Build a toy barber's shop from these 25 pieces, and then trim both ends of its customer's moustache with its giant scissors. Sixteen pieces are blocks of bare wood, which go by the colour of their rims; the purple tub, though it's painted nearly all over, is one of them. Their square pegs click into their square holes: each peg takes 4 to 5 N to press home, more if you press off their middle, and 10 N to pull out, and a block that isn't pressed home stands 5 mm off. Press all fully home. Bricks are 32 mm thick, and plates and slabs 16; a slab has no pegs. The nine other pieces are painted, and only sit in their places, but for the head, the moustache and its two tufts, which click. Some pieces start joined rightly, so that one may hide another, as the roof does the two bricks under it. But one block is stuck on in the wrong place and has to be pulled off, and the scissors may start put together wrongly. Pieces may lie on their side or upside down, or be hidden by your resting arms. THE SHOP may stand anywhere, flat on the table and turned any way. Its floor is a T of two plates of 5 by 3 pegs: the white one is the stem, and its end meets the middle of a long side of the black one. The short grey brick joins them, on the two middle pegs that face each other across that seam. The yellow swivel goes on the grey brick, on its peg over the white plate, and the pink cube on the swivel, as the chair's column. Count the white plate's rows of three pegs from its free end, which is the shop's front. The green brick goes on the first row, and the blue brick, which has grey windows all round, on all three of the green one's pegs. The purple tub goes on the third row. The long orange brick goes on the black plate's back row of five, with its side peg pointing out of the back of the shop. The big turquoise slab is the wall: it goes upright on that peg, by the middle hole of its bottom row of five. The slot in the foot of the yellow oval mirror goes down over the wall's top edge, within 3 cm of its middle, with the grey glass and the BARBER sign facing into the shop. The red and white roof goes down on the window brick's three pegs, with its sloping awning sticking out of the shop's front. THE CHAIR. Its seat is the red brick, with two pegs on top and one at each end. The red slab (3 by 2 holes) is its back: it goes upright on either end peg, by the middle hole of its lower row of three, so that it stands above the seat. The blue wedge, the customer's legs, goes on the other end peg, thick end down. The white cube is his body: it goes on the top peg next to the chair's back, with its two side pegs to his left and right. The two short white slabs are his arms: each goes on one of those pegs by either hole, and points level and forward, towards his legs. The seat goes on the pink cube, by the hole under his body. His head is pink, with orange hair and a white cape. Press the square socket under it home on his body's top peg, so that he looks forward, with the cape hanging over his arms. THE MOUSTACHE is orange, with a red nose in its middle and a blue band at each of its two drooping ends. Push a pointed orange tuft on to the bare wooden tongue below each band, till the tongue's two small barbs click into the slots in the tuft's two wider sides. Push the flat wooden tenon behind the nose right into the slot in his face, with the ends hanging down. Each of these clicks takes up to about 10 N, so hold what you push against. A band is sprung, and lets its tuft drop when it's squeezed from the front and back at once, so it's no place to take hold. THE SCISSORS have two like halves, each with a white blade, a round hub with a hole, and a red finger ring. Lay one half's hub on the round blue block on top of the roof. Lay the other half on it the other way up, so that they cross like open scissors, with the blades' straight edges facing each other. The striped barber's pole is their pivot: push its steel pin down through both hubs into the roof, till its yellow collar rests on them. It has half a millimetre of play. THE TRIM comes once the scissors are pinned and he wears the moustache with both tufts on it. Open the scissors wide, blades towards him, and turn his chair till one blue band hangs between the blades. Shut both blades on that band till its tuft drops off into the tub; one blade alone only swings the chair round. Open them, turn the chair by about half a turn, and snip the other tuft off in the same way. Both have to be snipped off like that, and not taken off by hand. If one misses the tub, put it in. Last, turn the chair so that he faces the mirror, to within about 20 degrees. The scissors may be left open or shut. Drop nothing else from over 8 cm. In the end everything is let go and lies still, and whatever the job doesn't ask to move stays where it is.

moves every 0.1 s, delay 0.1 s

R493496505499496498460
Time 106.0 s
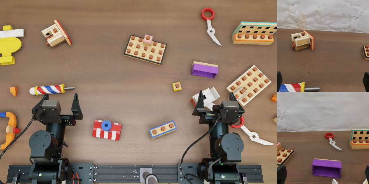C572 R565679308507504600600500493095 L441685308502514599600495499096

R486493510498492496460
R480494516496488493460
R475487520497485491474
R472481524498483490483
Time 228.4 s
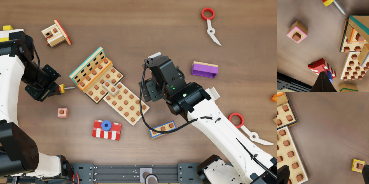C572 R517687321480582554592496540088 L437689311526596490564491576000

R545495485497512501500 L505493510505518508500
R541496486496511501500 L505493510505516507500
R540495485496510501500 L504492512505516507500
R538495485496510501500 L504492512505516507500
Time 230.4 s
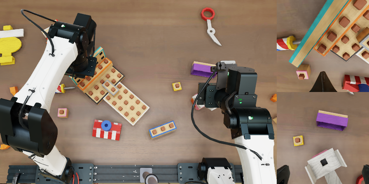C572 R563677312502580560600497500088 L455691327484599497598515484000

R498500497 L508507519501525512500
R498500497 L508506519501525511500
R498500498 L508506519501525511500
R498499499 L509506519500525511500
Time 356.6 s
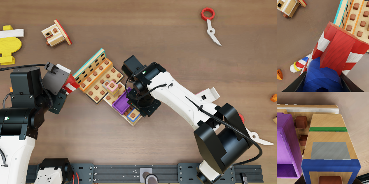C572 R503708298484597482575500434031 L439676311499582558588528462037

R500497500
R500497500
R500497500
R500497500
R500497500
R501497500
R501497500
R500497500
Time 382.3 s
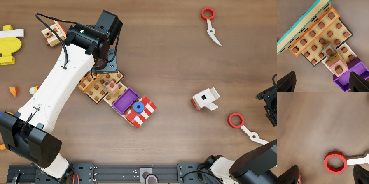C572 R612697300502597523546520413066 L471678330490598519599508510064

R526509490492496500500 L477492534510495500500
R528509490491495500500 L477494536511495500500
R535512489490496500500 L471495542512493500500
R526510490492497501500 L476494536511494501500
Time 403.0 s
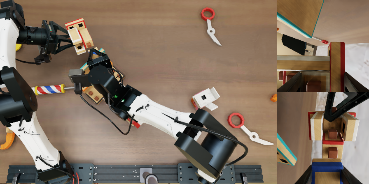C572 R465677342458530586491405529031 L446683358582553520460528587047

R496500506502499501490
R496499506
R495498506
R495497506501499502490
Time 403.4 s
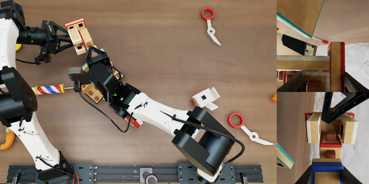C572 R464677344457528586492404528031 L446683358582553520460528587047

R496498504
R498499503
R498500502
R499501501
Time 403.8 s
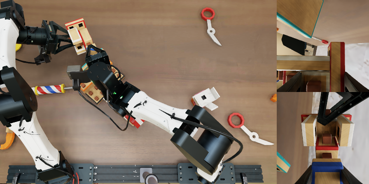C572 R463676345456527586493404527031 L446683358582553520460528587047

hold
hold
R499502501
R499502501
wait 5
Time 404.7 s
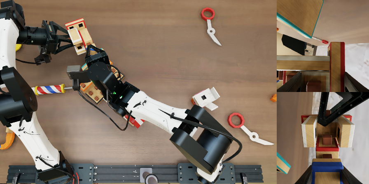C572 R463676345456527586493404527031 L446683358582553520460528587047

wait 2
R499500502
R498500503
R498501504501500500490
R498501503
R499501502
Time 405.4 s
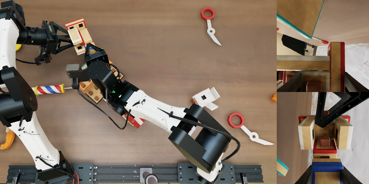C572 R462676346456526586494404526031 L446683358582553520460528587047

hold
hold
hold
hold
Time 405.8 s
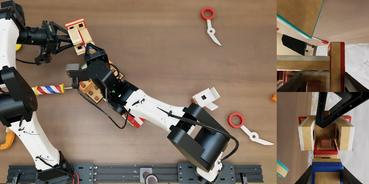C572 R462677347456526586494404526031 L446683358582553520460528587047

hold
R500501500
R499501501
R499501502
R499502502
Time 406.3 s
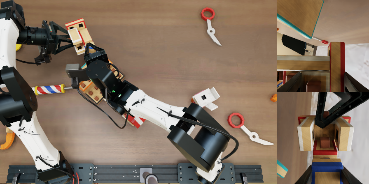C572 R462676347456526586494404526031 L446683358582553520460528587047

R499502502
R499502503
R499502503
R499501503
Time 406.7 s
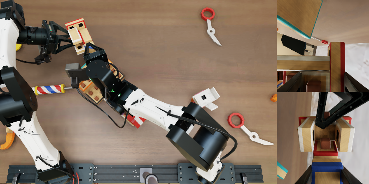C572 R462677347456526586493404526031 L446683358582553521460528588047

R499501502
hold
hold
hold
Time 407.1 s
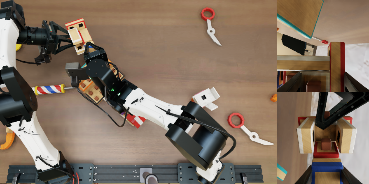C572 R462677348456526586493404526031 L446683358582553520460528587047

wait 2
R500502503 L503498496498501499490
R500504507 L507497492496501498490
R495509504498497499490 L512493491499504497490
R490514501496493498490 L517489490502507496490
R491509501497494500490 L519489486498506494490
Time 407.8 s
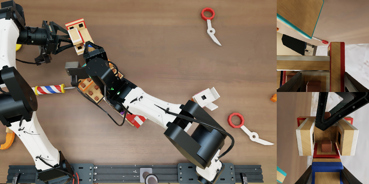C572 R461678349456526586493404526031 L446683358582553520461528587047

R492503501499495501490 L520488481492504492490
R492497502500496503490 L522487478488503490490
R493492504502496504490 L524487474484503489490
R499489509503500504490 L523488472480501488490
R505486513505504504490 L521489469475499488490
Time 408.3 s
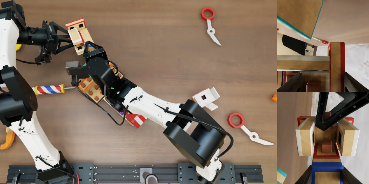C572 R461678349455526586493404526031 L446683358582553520461528588047

R511493515503507501490 L518490472478499490490
R517501516502510499490 L515490476483500492490
R517512513499508496490 L514489481491502495490
R517522510496507493490 L512488486498504497490
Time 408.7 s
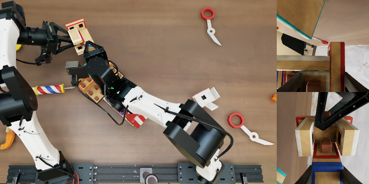C572 R461678349456526586493404526031 L446684358583553520460531586047

R511525506494503493490 L514486489503506498490
R504528501493499493490 L516484490507508498490
R505517503496500496490 L517486484497505495490
R505508506499501498490 L518487479491503493490
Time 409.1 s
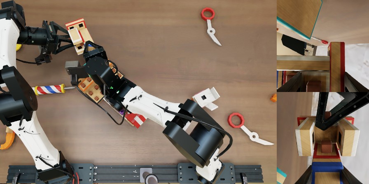C572 R461678350456527586493404526031 L446684358582553520461528588047

R505506507499501499490 L519487478489503492490
R504504505 L515489482491502494490
R503503503499501500490 L511491485493502496490
R502501503 L509493488494501496490
R502501502500500500490 L507494490495501497490
R501500501 L505495492496501498490
R500499500 L503496494497501499490
R500498500 L501498495498500499490
R499497499 L499499497498500500490
R500497499 L499499498
R500497499 L500499497
R499497499 L500499497
R499497499 L500499497
R500497499 L500499497
R500497499 L500498498
R499497499 L500499497
R499497499 L500498497
R499497499 L500498498
R499497499 L500499497
R499497499 L500499498
R500497499 L500499497
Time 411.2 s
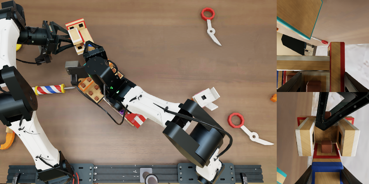C572 R461678350456527586493404526031 L446684358582553520460528587047

R499497499 L500498497
R499497499 L500498497
R500498500500500501522 L499500498
R500500501500500500522 L499502499
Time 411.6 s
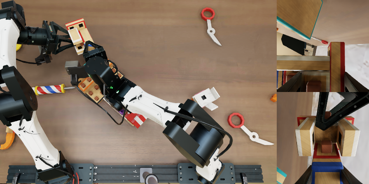C572 R461678350456527586492404526033 L446684358582553520460529587047

R500500500500500500516
R500502500 L499500501
R507501486 L499498502
R514498473499501499500 L499498502
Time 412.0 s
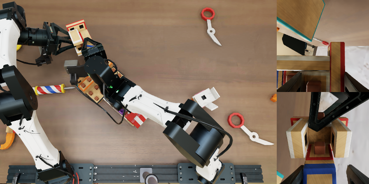C572 R461677350456526586493404526051 L446685358583553519461531587047

R516498470 L498498502
R524495467497503499500 L498498502
R531496469495504498500 L498498502
R538504470493506496500 L498498502
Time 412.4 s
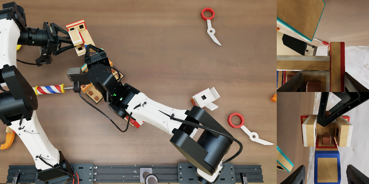C572 R464677343456528586492404527051 L446685358583553519461531586047

R545508476491508497500 L498498502
R549510481489509498500 L498497502
R554511485488511498500 L499498502
R545510488490510499500 L499498502
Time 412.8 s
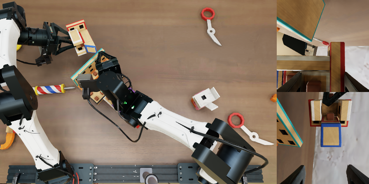C572 R473676337460532586492406532051 L446685358583553519461531587047

R547512487489509499500 L500499497502502503490
R548516482486508499500 L501499492503505505490
R549518480485507499500 L502499489503506506490
R550515479485508500500 L503497488506508508490
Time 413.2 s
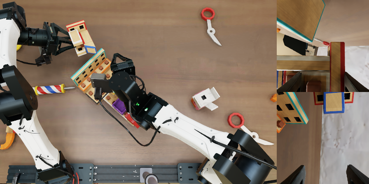C572 R485675334467539586496408540051 L446685357583553518462530587047

R550517478485508500500 L505494488509509508490
R551520477484509499500 L506491488511510509490
R553521476484509499500 L506486489514511509490
R553521476484509499500 L506482490516511510490
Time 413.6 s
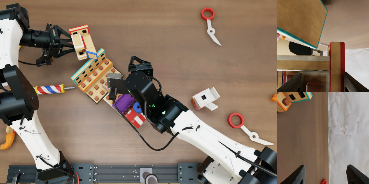C572 R501674330473547584503413549051 L448686355582556514468523592047

R552522475484509498500 L505481490517511510490
R552520476483509499500 L505481490518512511490
R552520476483509499500 L505483491519512511490
R548520476484508499500 L505484491518511511490
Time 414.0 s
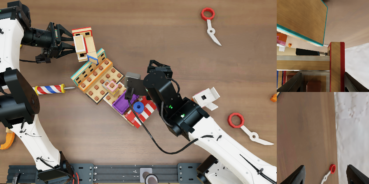C572 R515674327480554582511418557051 L450683353579559513477509597047

R547518476484508499500 L504484492519511511490
R547516476484507500500 L504484494520512511490
R544514477485507500500 L503484496520511511490
R543512476485507501500 L503485496520511511490
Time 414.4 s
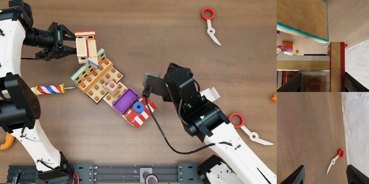C572 R530674324488561578518424563051 L452681351577563513488494599047

R541512475485506501500 L504485495520512511490
R540511476486506501500 L503484495520511511490
R539510476486505501500 L504483494521512512490
R539509476486504502500 L504483493522513513490
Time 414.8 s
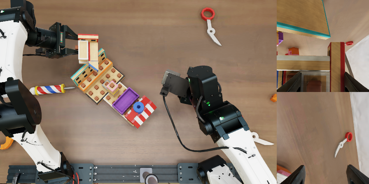C572 R544674320494569573527431567051 L455678349574566513500480598047

R529509478488502501500 L503484495519511511490
R525509477488501501500 L503484495520512511490
R522510476487500502500 L503484494522513512490
R524509478488501502500 L505483492524515514490
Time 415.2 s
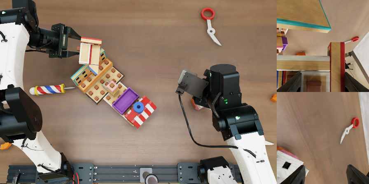C572 R556675317499574567533437570051 L457675347571569514513467594047

R522509479489501502500 L506480491526516514490
R508510481490498502500 L506479493527516514490
R500510484492497501500 L505481493526516514490
R496509486494496501500 L504483494526516515490
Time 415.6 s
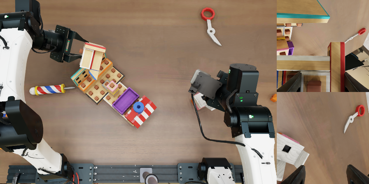C572 R564674314501578563538441572051 L461672343568572516530453583047

R496510488494497501500 L505484495526516515490
R496509489495498501500 L504487495525517515490
R496509489495498501500 L504489496525518515490
R497509489495498501500 L503492496524519515490
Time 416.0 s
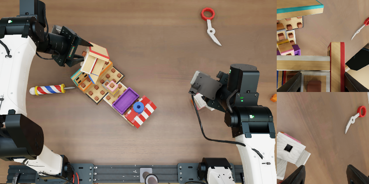C572 R563675314500578562537442573051 L464669339563575518548444568047

R497509489495498501500 L504495496523520515490
R497509489495499501500 L504496496523520515490
R497509489495499501500 L504496496523520516490
R497509489495499501500 L503495496524520516490
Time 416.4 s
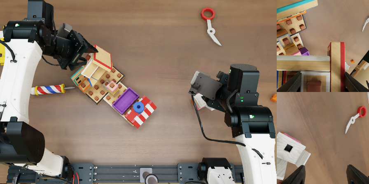C572 R563675314500578562536442573051 L467670335559579516565441548047

R498509489495499501500 L503494497524520515490
R498509489495499501500 L502494498524521515490
R497509489495499501500 L502495499524521515490
R497509489495499501500 L503496499524521515490
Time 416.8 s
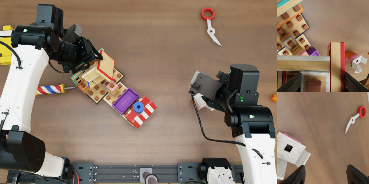C572 R563675314500578562536442573051 L471671331554583515579444525047

R497509489495499501500 L503496499524520515490
R498509489495499501500 L503494499524520515490
R498509489495499501500 L503493501525520515490
R497509489495499501500 L503493501525520514490
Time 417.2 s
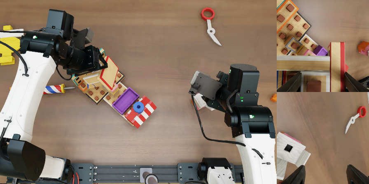C572 R563675314500578562536442573051 L473673327549586514586450503047

R497509489495499501500 L504494502524520513490
R497509489495499501500 L504493502524519513490
R498509489495499501500 L505493503524519513490
R498509489495499501500 L505492503525519512490
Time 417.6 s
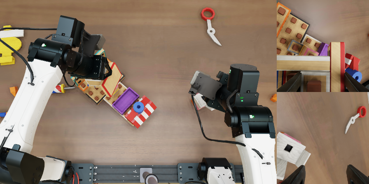C572 R563675314500578562536442573051 L477674323543589516589461475047

R497509489495499501500 L505491503525519512490
R497509489495499501500 L504491505524518511490
R497509489495499501500 L504491506524517510490
R498509489495499501500 L502494509523514509490
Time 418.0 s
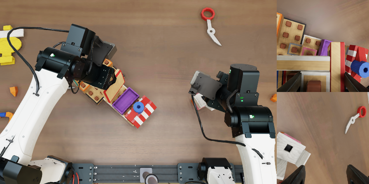C572 R563675314500578562536442573051 L480676318539590518584473453047

R498509489495499501500 L501496511521511508490
R498509489495499501500 L500494514519507506490
R497509489495499501500 L499493516518505504490
R497509489495499501500 L499493517517503503490
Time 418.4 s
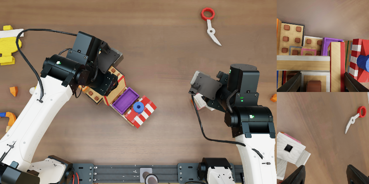C572 R563675314500578562536442573051 L482678316536591521579482441047

R497508490495499501500 L499494516517502502490
R498507491496499501500 L500494516517502502490
R498507492496499501500 L500492516516501502490
R498506492497499501500 L500488517515500501490
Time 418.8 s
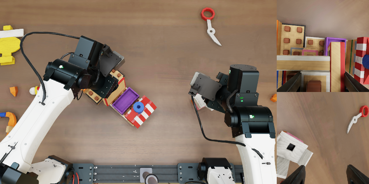C572 R563675313500579561536443574051 L481681316535591523577486438047

R498506492497499501500 L500485518514500500490
R498506492497499501500 L499485517514499500490
R498506492497499501500 L499486516513499500490
R497506492497499501500 L498486515513499500490
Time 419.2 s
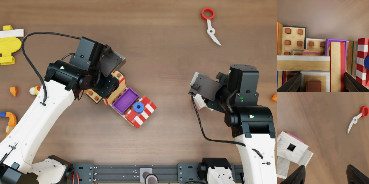C572 R563675313499579561536443574051 L482682317535591524577488437047

R497506492497499501500 L498486514512499500490
R498506493497499500500 L498486514512499500490
R499505494 L498486514512499500490
R499505494 L498486514512499500490
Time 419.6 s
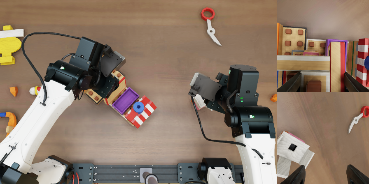C572 R563675313499580560536444575051 L482682317535591524576488437047

R499505494 L498486514512499500490
R499505495 L498486514512499500490
R499505495 L499487513511499500490
R499505495 L500491511508499500490
R499505495 L500496508505499500490
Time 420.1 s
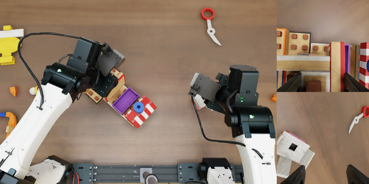C572 R563676312499580560536444575051 L481679319535589531577493436047

R499505495 L501499505
R499504495 L501499504
R499504496 L501499504
R499503497 L501499504
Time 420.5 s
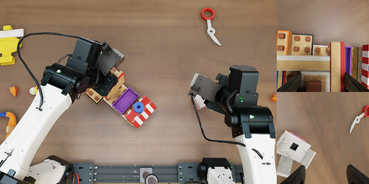C572 R563676312499580559536445575051 L481678320534588533577494437047

R499503497 L501499503
R499503498 L501499503
R499503498 L501499503
R499503498 L501498503
R500503498 L501498503
R500503498 L501498503
R500503498 L501499503
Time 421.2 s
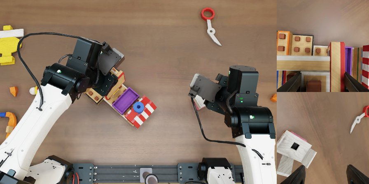C572 R563676312499581559536445575051 L481678320534588533577494437047

R500503498 L501499502
R500503498 L501499502
R500503498 L501499502
R500502499 L501499502
L501499502
L501499502
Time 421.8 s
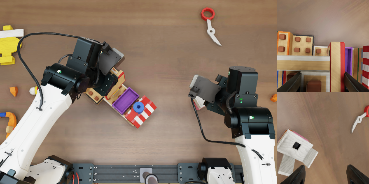C572 R563677311499581559536446576051 L481678320534588534577494437047

hold
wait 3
L501501500
L501504500501501501490
L501505500502502501490
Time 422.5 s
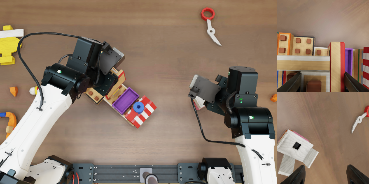C572 R563677311499581559536446576051 L482678320534587534577495436047

L501506500
L501504500503502500490
L502503501504502500490
L502502501504502500490
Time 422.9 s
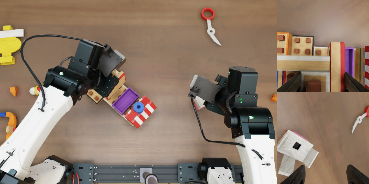C572 R563677311499581559536446576051 L482681320534587535576496435047

L503502502504502501490
L502501503503501500490
L501500502
L500499502
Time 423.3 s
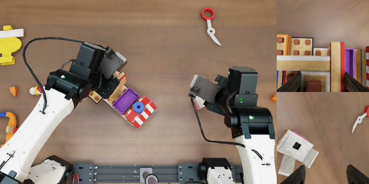C572 R563677311499581559536446576051 L482682320534587537575498434047

L500499502
hold
hold
hold
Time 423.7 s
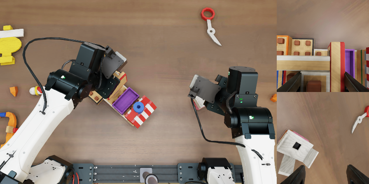C572 R563677311499581559536446576051 L483682320535586537575498434047

hold
L499501500501501501490
hold
L499502500502501501490
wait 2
